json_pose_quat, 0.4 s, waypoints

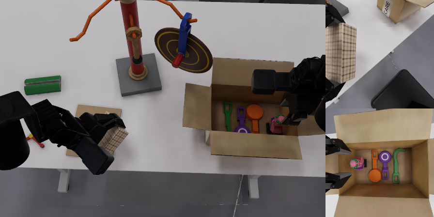R 475 -254 129, 1 0 -100, 100 1 1, 41. L 376 188 82, 14 -43 -89, -74 55 -38, 94. Camera 137 33 861, 40 4 -91, 9 -100 0
{"right": {"position": [0.475, -0.254, 0.129], "rotation": [0.004, 0.704, 0.710, 0.002], "gripper": 0.041}, "left": {"position": [0.376, 0.188, 0.082], "rotation": [0.028, 0.415, -0.880, 0.230], "gripper": 0.094}}

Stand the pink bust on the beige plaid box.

{"right": {"position": [0.475, -0.254, 0.130], "rotation": [0.004, 0.705, 0.709, 0.001], "gripper": 0.042}, "left": {"position": [0.369, 0.125, 0.061], "rotation": [-0.073, 0.264, -0.955, 0.115], "gripper": 0.088}}
